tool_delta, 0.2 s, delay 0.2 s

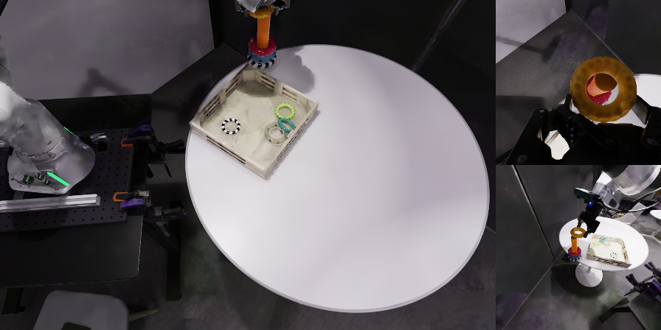R 38 606 811, -2 88 47, 100 -1 7, 86. Camera 826, 0 89 45, 100 0 0

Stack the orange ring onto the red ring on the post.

R515510516501499501480
